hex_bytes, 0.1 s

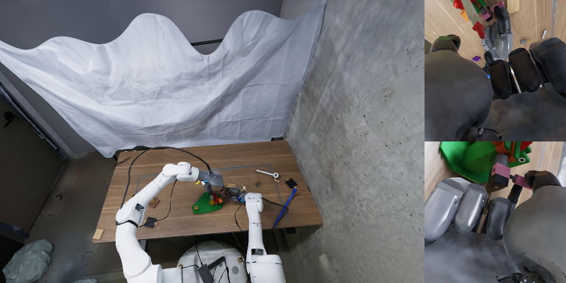R 33 1207 638, -98 17 4, -18 -93 -34, 8, tips -63 -156 216, -64 -172 217, -31 -144 124, -10 -148 121, 4 -150 111. L -6 1070 557, -1 100 7, 91 -2 41, 44, tips -55 135 228, -53 189 229, -23 143 133, -4 147 129, 11 154 118. Camera 1311, -2 75 67, 100 3 0

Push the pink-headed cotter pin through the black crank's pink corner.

8187FF7FA800800800FFF800800800800800800800800800800800800800800800800800800800800800844800800800800800800800800800800800800800800800
